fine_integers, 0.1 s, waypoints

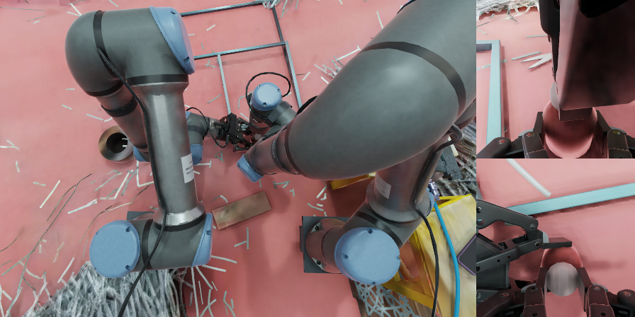R 379 -56 70, 0 1 -100, 4 -100 -1, 31. L 379 -54 23, -4 -89 -46, -100 5 0, 47. Camera 77 5 945, 23 1 -97, 3 -100 0
37902,-5648,6999,-31356,-588,60,3105,37859,-5372,2280,15067,-15843,9153,4711

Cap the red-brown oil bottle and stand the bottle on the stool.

37900,-5649,6614,-31372,-597,70,3,37904,-5330,2281,15071,-15830,9165,781
